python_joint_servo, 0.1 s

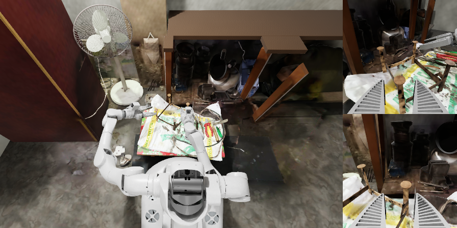R joints -43 6 -23 -112 14 -56 -32, 674 -32 151, 89 3 -46, 3 -100 -1, 62. L joints 22 52 21 -71 -31 13 -64, 646 234 161, 46 -76 -46, -85 -53 1, 62. Camera -186 40 1323, 57 3 -82, 3 -100 -2
right.servo_j([-0.742, 0.111, -0.409, -1.956, 0.240, -0.971, -0.564])
right.gripper.move(0.062)
left.servo_j([0.381, 0.907, 0.369, -1.232, -0.538, 0.224, -1.115])
left.gripper.move(0.062)

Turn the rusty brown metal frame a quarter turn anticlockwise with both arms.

right.servo_j([-0.666, 0.091, -0.376, -1.828, 0.246, -0.909, -0.516])
right.gripper.move(0.058)
left.servo_j([0.344, 0.884, 0.450, -1.181, -0.556, 0.175, -1.078])
left.gripper.move(0.057)
